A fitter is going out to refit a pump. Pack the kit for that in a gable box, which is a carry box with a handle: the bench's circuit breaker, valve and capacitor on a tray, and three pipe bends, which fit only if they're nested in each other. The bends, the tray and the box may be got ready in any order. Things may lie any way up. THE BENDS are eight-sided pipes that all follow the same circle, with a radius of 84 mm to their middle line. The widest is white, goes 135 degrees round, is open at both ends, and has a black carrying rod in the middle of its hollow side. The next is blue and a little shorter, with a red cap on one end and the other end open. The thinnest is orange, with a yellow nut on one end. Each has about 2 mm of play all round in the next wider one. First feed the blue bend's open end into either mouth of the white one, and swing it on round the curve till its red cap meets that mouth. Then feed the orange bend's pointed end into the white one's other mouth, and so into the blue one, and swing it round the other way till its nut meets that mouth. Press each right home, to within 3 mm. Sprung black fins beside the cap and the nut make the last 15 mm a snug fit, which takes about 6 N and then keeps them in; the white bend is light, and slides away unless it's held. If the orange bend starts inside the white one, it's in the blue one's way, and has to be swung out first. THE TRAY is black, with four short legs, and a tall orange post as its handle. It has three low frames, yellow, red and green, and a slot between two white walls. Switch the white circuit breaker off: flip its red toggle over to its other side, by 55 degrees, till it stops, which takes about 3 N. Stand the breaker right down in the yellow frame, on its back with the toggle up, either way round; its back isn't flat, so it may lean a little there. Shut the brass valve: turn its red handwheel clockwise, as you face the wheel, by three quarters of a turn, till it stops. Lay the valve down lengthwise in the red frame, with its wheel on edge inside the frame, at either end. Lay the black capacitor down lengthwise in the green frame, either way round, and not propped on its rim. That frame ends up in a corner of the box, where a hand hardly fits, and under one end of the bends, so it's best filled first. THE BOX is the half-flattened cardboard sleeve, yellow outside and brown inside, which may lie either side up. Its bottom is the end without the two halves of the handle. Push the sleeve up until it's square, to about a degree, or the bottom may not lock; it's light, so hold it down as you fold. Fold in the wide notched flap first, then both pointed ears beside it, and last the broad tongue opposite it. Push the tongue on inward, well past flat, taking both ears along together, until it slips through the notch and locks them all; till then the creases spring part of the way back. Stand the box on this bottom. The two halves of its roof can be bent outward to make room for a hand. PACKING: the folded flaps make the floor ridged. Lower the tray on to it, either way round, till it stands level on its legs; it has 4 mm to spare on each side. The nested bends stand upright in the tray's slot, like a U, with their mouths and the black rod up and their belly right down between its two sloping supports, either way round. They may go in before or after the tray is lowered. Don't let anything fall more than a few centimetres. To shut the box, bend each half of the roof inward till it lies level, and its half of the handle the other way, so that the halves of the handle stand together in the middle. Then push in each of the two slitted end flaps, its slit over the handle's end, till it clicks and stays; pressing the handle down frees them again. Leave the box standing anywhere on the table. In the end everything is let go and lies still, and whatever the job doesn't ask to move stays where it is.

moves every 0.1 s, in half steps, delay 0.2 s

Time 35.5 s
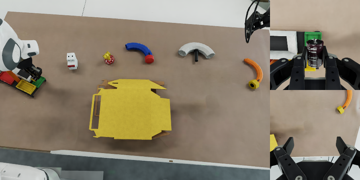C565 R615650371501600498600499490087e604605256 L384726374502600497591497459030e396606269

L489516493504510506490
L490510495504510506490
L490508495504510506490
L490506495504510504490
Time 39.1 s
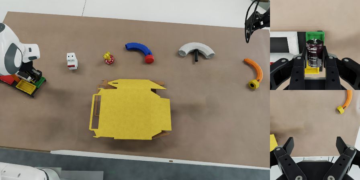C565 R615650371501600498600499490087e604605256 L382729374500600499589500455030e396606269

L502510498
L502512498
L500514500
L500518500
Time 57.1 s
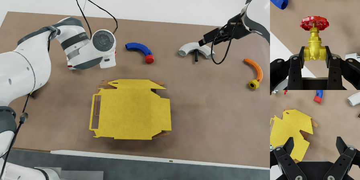C565 R569665376448584514581543541087e603604246 L467711404489586551445537425039e411611282

R433516487524484524500 L496454468488500471490
R429520487526484524500 L494452470488500471490
R423520488528484526500 L496450468485498467490
R437516489526488522500 L496456472488500471490
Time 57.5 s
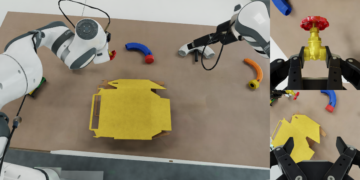C565 R558668376437576517571547553087e603604246 L467708401502591542451538422039e409609278

R433520487526488522500 L490454473486498471490
R425520490530486524500 L492452469482498469490
R437516491526488522500 L494454470484498473490
R433522493528488522500 L498448472482498471490
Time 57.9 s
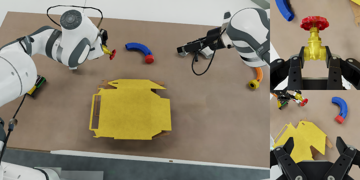C565 R547671376427565521560547564087e603604246 L467705398516593533457537418039e408608275

R428524500530488524500 L502444472480498469490
R438524503526492520500 L504448478484500473490
R432530505527492518500 L504446480482500471490
R424530508532492522500 L506444477477500468490
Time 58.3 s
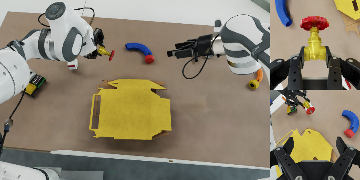C565 R536673375418552523550544575087e602604247 L466702395527593523462532413039e407608273

R436526507527492518500 L506448479482500471490
R432532505527494518500 L507446481482500469490
R424530508532494520500 L509444481477500466490
R434524505527496518500 L511450483482500469490
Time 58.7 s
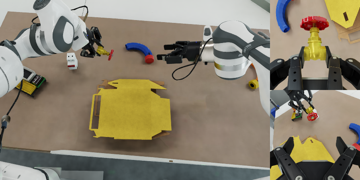C565 R526677376412540526541538583087e600605251 L465698392538592512466526409039e406607273

R428528503529494518500 L509452489482500473490
R420526502532494522500 L511454491484500473490
R432520503528494520500 L516460495486500477490
R428526505530496520500 L514468503493500483490
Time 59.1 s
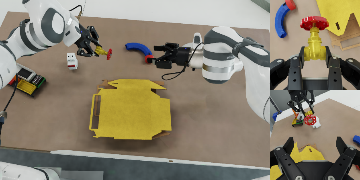C565 R517681377408529528536530588087e597606256 L464694389548588503469520407039e405607273

R424524508532498522500 L515476509497500486490
R433518509527498518500 L517478511499500488490
R433518511525498516500 L517478509501500490490
R439512517523500514500 L517478509501500490490
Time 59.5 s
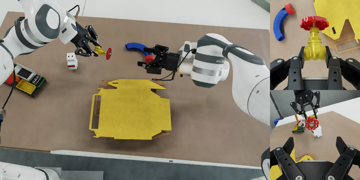C565 R505684376405513529531518593087e593608263 L464692387552585498470516406039e404608274

R445506518519500515500 L517478509501500490490
R451504518513500509500 L517478509501500490490
R457500517508502505500 L517478509501500490490
R461498517504502504500 L517478509501500490490
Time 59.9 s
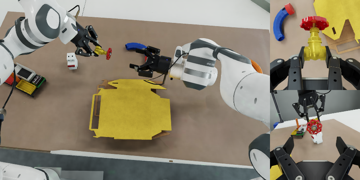C565 R497687377404504529529510595087e589610269 L464692387552585498471515406039e404608274

R465496515 L517478509501500490490
R473498514 L513482507501500492490
R475500514 L506488506
R475502516 L502494504
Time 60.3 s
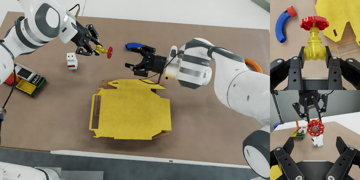C565 R493687378404502528528509596087e588612271 L465691388554584498471516406039e404608274

R471504516
R475504514
R481506511
R487506511
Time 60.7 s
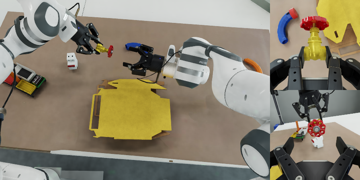C565 R491686378404501528528509596087e587612272 L466690388555583498471517406039e404608274

R491504511
R491502511
R491502509
R490502507
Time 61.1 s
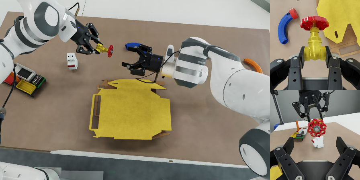C565 R490687379404501528528509596087e586613273 L466689388556583498471517406039e404608274

R492504505
R492504505
R492504507
R492504507
R492502505
R492502505
R492502505
R492502505
R494502504
R494502504
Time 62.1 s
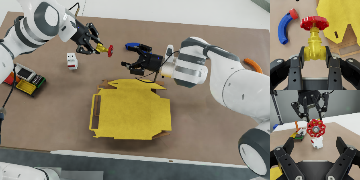C565 R489687379404501529529509595087e586613273 L466689388556583498471517406039e404608274

R496502502
R498502502
hold
hold
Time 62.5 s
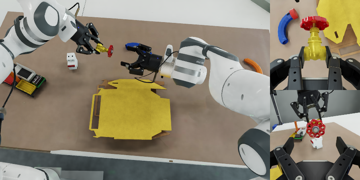C565 R489687380404501529529509595087e586613273 L466689388556583498471517406039e404608274

hold
R481502508502500502500
R465502513502498504500
R451504518502498506500
R447506520502498506500
R457508517
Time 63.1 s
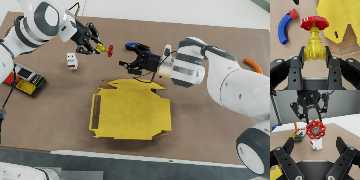C565 R486687380404500529529508595087e585614274 L466689388556583498471517406039e404608274

R465506517
R473502514500498504500
R477498514
R481498511
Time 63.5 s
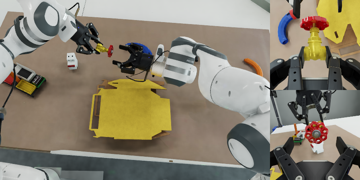C565 R479688382404498528528508596087e581617278 L466689388556583498471517406039e404608274

R485498509
R485498509500498502500
R485498509
R485498507
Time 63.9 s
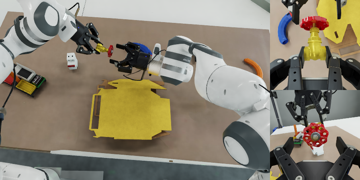C565 R476688383404496528527508596087e580618280 L466689388556583498471517406039e404608274

R488500507
R494500504
R498500504
hold
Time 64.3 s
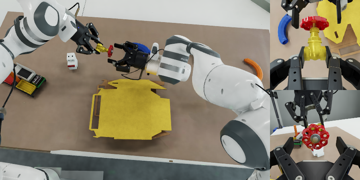C565 R474688384404496527527508596087e579619281 L466689388556583498471517406039e404608274

hold
R502496502
R502496502
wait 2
R502498502500500502460
R502498502500500502460
R502498500500500502460
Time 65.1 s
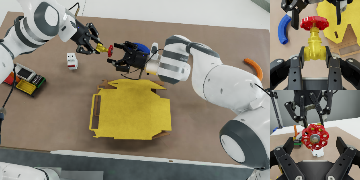C565 R474688384404496527527508596087e579619281 L466689388556583498471517406039e404608274

R502498500500500502460
R502500500500500502460
R502500500500500500460
R502500500500500500460
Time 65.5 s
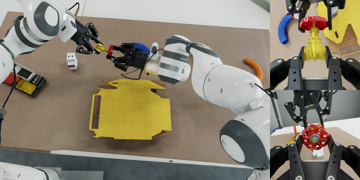C565 R474688385404496527527508596055e579619281 L466689388556583498471518406039e404608274

R502500500500500500460
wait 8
R502500500457496513490
R502500500412494527490
R502500500376492536490
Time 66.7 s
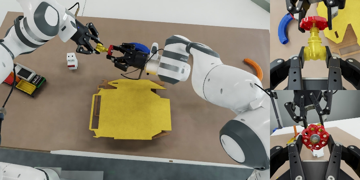C565 R474688385404496527527508596055e579619281 L466689388556583498471518406039e404608274

R502500500363490541490
R502500500357490541490
R504500502359488541490 L502502496
R504502502396490530490 L502502494
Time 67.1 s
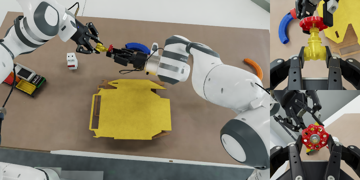C565 R474688385404494528518565574055e579619282 L466689389556583499472518406039e404608275

R504502502396490530490 L502500494
R504502504384490533490 L502500494
R506502504367488538490 L502500494
R506502504361488539490 L502500494
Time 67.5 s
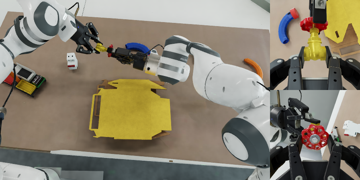C565 R474688385404494528500598522055e580620282 L466689389556583499472518406039e404608275

R506504504357488541490 L502498494
R504504504355488541490 L502498494
R504506504355488541490 L500498496
R504506502355488541490 L500498496
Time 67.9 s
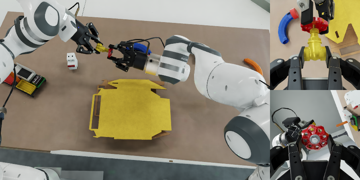C565 R474687385404493529480585452055e582620283 L466690389556583499472518406039e404608275

R502506502355488541490 L500498496
R502506502355488541490
R502506502355488541490
R502504500355488541490
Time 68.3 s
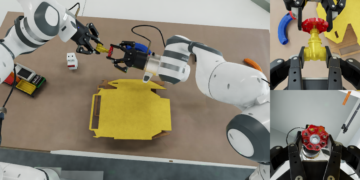C565 R474688385405493529470522407055e583620284 L466690388556583498471518406039e404608275

R502504500355488541490
R502504500355490541490
R500504500355490539490
R500502500355490539490 L498498502
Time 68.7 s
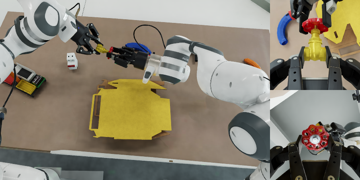C565 R474688385404493529479445419055e585620285 L466690388556583497470517406039e404608275

R500502500388492531490 L498496502
R500502500421494522490 L498496502
R498502500447496514490 L498496502
R498500498459496511490 L498498502
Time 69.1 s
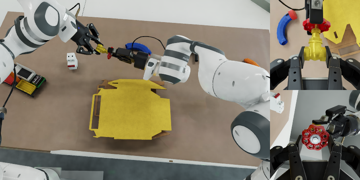C565 R474688385404494529497404471055e586620286 L467690388556583497470517406040e404608275

R498500498463496511490 L496498502
R498500498463496511490 L496498502
R498500498463496511490 L496496502
R498500498463496509490 L496496504
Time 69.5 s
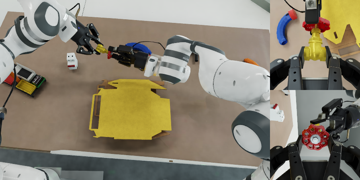C565 R474689385404494529504400493055e586620286 L467690388556583497471517406040e404608275

R498500498465496509490 L496498504
R498498498465496509490 L496496504
R500500500500500500490 L496498504
R500500500500500500490 L496496504
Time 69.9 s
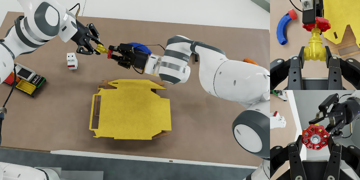C565 R474689385404495529508401509055e587620286 L467690388556583497472516405040e404608275

L496498504
L496498504
L496498504
R500500500500500500525 L496498504
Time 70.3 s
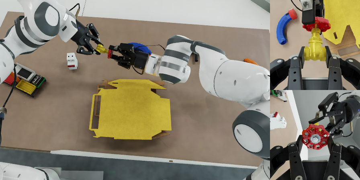C565 R475689385404495529509401510054e587620286 L467690388556583497472516405040e404608275

R500500500500500500525 L496498504
R500500500500500500525 L496498504
R500500500500500500519 L496498502
R500500498500500500507
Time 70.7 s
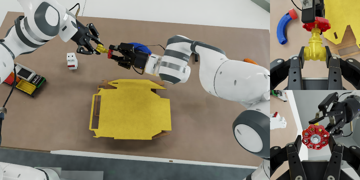C565 R475689385405495529509401511065e587620286 L467690388556583498472516405040e404608275

L498498496
L498498496
L498498496
L498500496
